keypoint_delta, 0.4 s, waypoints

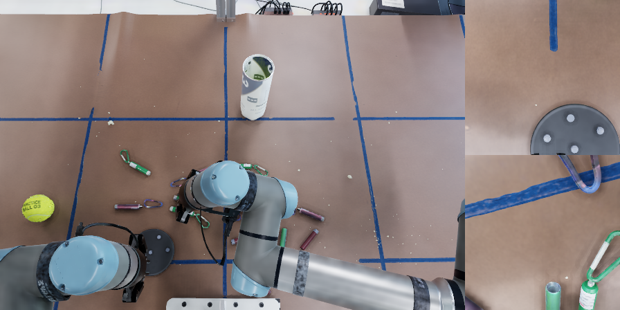R -130 780 172, -41 91 11, -25 1 -97, 15. L -201 744 3, 0 100 -1, 0 1 100, 22. Camera 795, 1 94 35, 100 -1 0

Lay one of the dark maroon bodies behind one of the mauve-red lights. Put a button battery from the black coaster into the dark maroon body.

R501463500500501505498501496 L500500500500500504500500495
